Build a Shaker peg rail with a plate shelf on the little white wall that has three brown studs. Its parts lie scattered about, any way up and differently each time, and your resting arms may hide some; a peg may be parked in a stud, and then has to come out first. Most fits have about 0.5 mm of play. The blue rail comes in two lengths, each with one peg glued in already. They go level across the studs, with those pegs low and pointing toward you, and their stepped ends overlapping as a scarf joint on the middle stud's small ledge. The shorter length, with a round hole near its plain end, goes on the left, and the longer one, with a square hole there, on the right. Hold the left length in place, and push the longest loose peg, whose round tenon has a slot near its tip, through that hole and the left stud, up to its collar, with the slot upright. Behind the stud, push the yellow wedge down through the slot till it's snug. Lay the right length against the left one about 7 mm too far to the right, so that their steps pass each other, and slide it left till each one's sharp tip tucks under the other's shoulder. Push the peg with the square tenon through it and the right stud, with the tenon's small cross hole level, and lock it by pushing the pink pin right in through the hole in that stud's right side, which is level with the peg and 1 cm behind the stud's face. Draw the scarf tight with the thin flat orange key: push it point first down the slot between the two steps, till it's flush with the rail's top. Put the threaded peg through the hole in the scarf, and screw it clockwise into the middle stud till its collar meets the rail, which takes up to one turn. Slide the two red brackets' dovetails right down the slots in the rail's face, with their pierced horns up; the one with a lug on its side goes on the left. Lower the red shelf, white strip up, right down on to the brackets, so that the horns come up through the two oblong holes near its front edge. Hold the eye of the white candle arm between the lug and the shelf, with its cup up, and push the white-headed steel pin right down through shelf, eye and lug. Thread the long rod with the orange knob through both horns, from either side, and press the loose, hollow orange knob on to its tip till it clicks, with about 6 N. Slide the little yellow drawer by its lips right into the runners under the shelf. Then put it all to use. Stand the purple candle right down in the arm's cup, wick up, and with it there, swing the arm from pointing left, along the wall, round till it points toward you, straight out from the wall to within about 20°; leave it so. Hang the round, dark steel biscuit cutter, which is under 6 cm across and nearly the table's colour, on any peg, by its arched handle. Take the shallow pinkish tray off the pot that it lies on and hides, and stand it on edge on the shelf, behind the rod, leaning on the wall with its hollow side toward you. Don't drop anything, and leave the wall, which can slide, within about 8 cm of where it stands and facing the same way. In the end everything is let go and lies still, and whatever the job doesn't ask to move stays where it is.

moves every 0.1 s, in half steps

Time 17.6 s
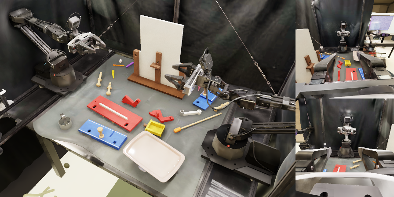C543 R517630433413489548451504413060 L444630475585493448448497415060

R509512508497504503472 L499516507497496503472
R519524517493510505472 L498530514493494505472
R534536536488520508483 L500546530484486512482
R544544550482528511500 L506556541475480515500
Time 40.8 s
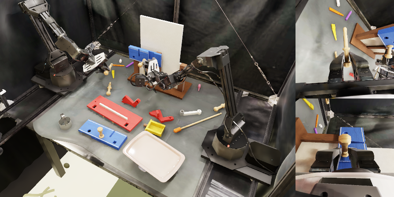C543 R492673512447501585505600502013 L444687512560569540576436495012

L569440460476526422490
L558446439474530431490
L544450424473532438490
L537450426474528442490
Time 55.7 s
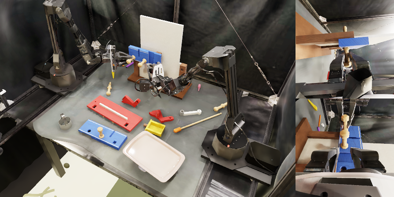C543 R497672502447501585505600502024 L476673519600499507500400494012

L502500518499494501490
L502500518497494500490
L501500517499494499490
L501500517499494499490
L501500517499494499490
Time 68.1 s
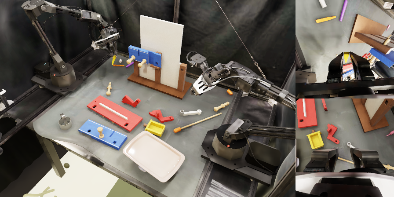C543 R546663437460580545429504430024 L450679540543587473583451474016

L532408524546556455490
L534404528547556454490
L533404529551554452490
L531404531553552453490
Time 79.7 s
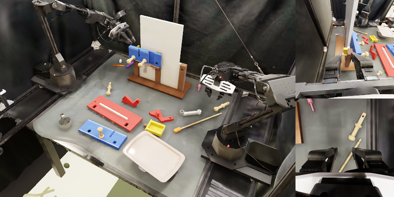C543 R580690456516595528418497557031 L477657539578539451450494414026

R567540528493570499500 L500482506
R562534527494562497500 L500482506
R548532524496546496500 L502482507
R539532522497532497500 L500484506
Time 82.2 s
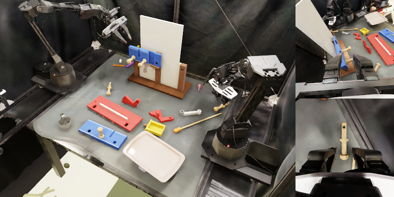C543 R592703461526595514447501585031 L472645517567548443427528438026

L483510382545564492500
L484518383542566495500
L484530389538570497500
L486538390537570498500
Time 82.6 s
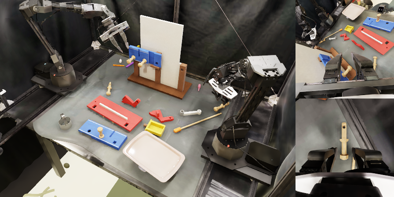C543 R592703461526595514447501585031 L469647497544561434412542480026

L485546395537572498500
L482548395537572498500
L476550395535572497500
L475548397534574495500
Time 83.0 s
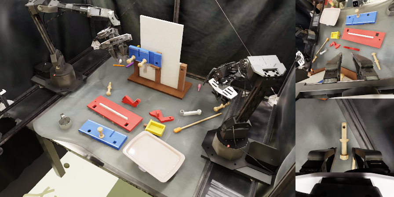C543 R592703461526595514447501585031 L466654479518575436414544527026

L469546400534574495500
L465544401534574493500
L462538401533576490500
L459536402532576488500
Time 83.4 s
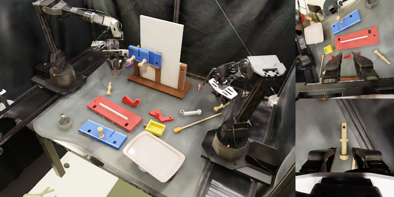C543 R592703461526595514447501585031 L460660463496586449439538569026

L459534402530576484500
L459532402530576481500
L462530401530574479500
L464528400530574479500
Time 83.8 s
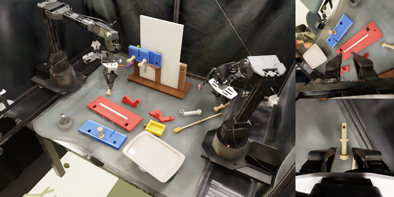C543 R592703461526595514447501585031 L453664446488594469480529594026

L469530397527572476500
L470534395527570476500
L473540395524564476500
L476544398523560478500
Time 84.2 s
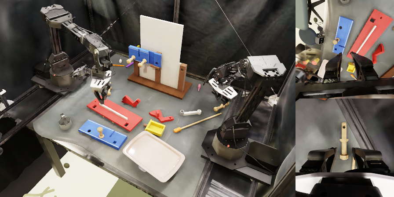C543 R592703461526595514447502585031 L449670428493599487521514597026

L480546409519552479500
L482546419517546481500
L487548440513534485500
L489550455512524489500
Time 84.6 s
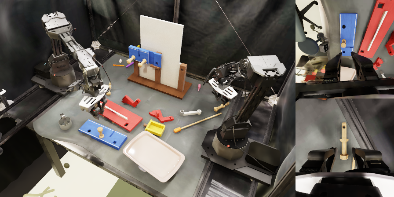C543 R592703461526595514447502585031 L446678416500600497544502590026

L495548476508514494500
L497542489503508497500
L497528494501506499500
L494518500503506500500
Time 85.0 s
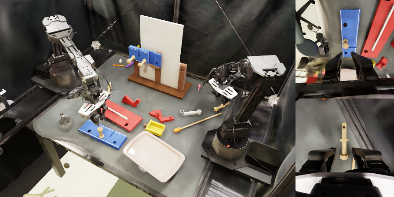C543 R592703461526595514447502585031 L446683413502600498547501588026

L493512502
L493510502
L493510502
L493508502
L493508502
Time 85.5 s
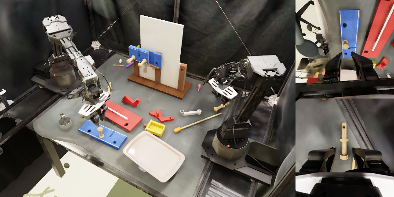C543 R592703461526595514447502585031 L446684413502600499548500588026

L494504500
L496502499
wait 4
R501506501
R501512501
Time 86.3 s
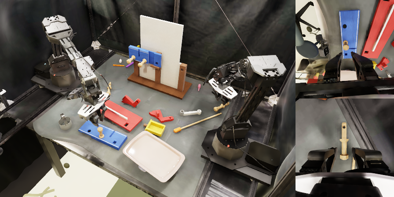C543 R592703461526595515447501585031 L445684413502600499549500587026

R503516503
R504518501
R504518501
R506518500
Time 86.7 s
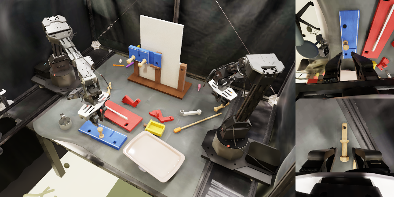C543 R592705462526595515447501585031 L445684413502600499549500587026

R506520500
R504520501
R503516500
R503516500
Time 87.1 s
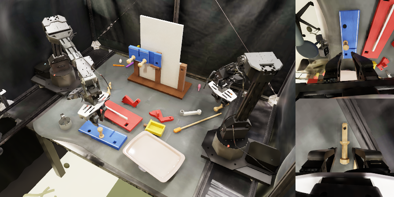C543 R593708462526595515447501585031 L445684413502600499549500587026

R503518500
R504514498
R504516498
R503518500
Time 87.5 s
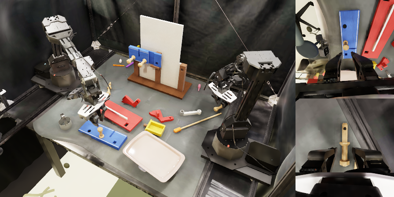C543 R593710463526595515447501585031 L445684413502600499549500587026

R503514500
R503512497
R503510497
R503510497
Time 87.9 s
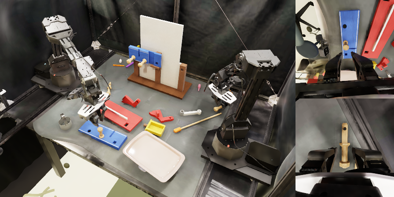C543 R594712463526595515447501585031 L445684413502600499549500587026

R501510499
R501510499
R501510499
R501510496
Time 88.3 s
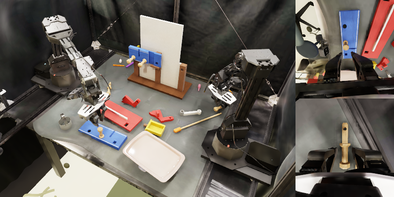C543 R594713463526595515447501585031 L445684413502600499549500587026

R501512496
R503510497
R503510497
R503510497
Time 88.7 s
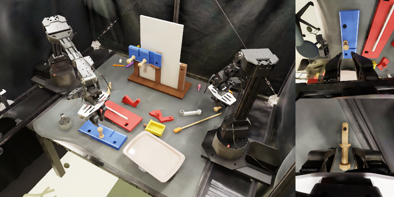C543 R594714463526595515447501585031 L445684413502600499549500587026

R500500500500500500500
R500500500
hold
hold
R500500500500500500468
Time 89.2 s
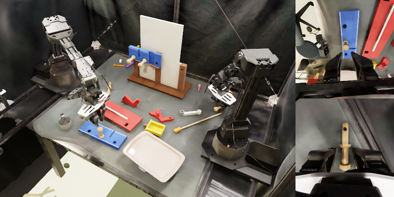C543 R594714463526595515447501585025 L445684413502600499549500587026

R500500500500500500468
R500500500500500500482
R500500500500500500488
R500500500500500500488
R500500500500500500488
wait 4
